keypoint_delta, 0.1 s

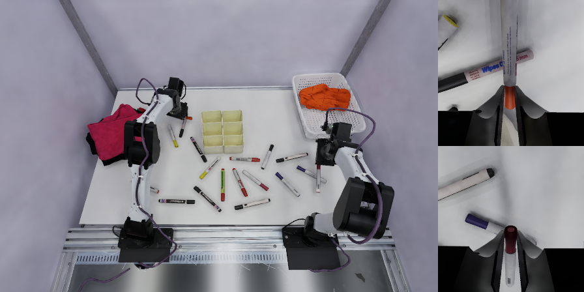R 397 893 445, 9 89 45, 99 -3 -13, 14. L -182 911 700, -10 91 40, 28 -36 89, 12. Camera 970, -1 86 51, 100 2 0

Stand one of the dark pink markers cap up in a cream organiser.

R422466469524464548496459556 L516452406494498501497490524
